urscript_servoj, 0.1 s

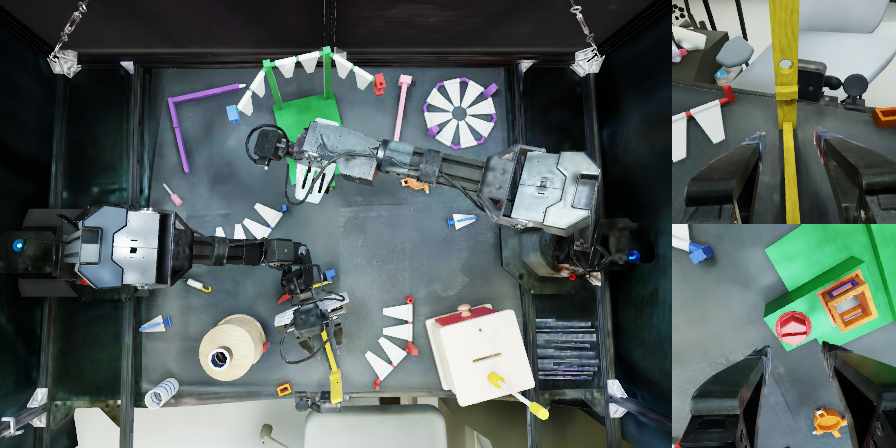R joints -18 34 -22 0 76 -1, 151 15 83, 0 0 -100, 96 -27 0, 39. L joints -1 38 18 84 -66 -35, -212 8 47, -92 -28 -28, -29 96 -2, 37. Camera -20 6 857, 9 -2 -100, -1 -100 2
servoj([-0.3169, 0.6002, -0.3754, 0.0024, 1.3310, -0.0189]) # right
rq_move(92) # right
servoj([-0.0158, 0.6617, 0.3085, 1.4738, -1.1553, -0.6166]) # left
rq_move(101) # left

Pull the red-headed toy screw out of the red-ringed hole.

servoj([-0.3167, 0.6088, -0.3634, 0.0012, 1.3145, -0.0194]) # right
rq_move(96) # right
rq_move(103) # left
